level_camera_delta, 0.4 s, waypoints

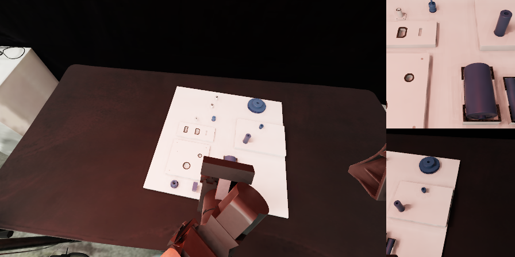R 291 307 104, 0 66 75, 100 2 -2, 28. L 60 493 119, 15 63 77, 98 2 -20, 8. Camera 528, 1 85 53, 100 -1 0

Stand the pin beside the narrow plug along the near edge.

R500500500 L502429507508500492518
